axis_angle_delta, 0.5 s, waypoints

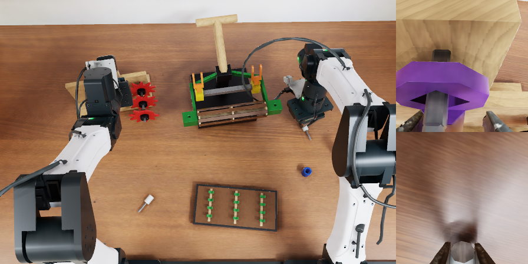R 397 -243 19, -18 -6 -98, 32 -95 0, 14. L 473 280 122, 80 14 -58, 17 -99 0, 36. Camera 25 41 881, 37 2 -93, 0 -100 -2

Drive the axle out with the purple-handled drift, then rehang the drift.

right position: 0.0 0.0 0.0; rotation: 0.22 -0.67 0.71 0.1; gripper: 0.0
left position: 0.0 0.4 0.0; rotation: 0.00 -0.15 0.99 0.5
